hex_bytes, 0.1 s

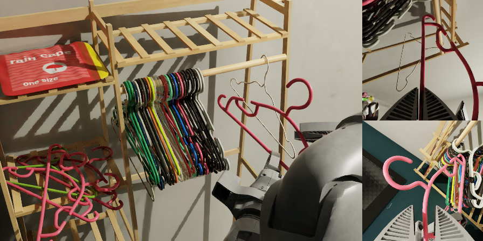R 272 561 828, -100 -5 5, -1 82 57, 37. L 217 646 846, 34 6 94, 27 -96 -4, 7. Camera 824, 0 54 84, 100 0 0

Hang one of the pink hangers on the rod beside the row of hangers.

800806801800800800FFF806800800800800800FFF
